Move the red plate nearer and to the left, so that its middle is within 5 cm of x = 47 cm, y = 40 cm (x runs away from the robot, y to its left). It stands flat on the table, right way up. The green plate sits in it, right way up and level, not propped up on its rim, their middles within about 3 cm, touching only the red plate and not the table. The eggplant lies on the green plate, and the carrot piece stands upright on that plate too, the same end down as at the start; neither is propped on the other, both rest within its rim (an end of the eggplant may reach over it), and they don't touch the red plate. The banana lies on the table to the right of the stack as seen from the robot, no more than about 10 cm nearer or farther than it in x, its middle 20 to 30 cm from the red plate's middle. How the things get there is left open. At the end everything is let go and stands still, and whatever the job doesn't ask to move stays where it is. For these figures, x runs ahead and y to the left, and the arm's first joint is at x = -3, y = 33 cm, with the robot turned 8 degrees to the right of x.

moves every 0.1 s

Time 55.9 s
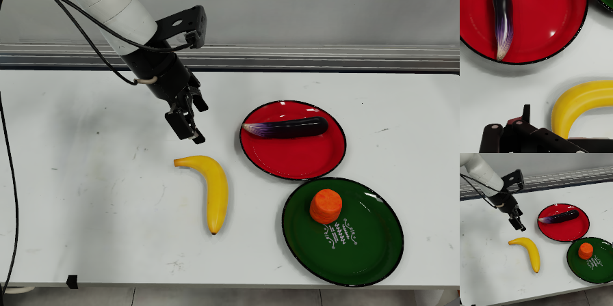C551 R487633373544590495496496400091e371563363

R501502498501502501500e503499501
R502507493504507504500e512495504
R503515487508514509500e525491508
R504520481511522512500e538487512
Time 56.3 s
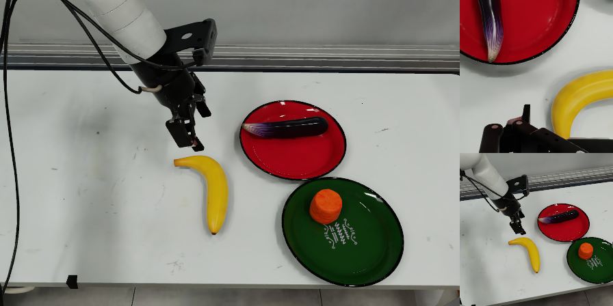C551 R488637370536593497482503402091e377561365

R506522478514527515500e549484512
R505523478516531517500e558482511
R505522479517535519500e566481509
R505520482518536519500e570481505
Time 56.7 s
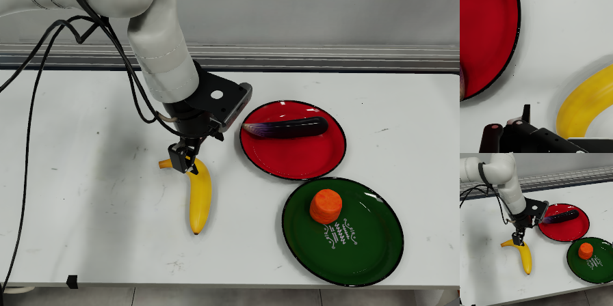C551 R489646362513599508439514422091e399555369

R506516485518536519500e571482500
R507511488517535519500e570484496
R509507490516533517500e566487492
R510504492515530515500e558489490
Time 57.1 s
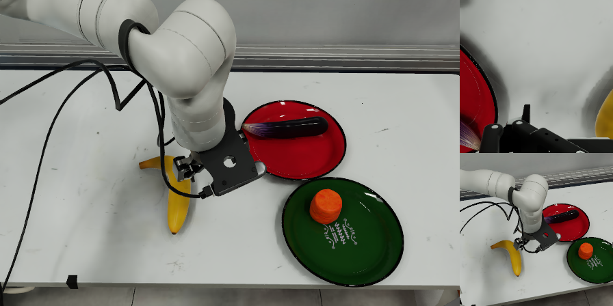C551 R491650359497595530407508463091e424549368

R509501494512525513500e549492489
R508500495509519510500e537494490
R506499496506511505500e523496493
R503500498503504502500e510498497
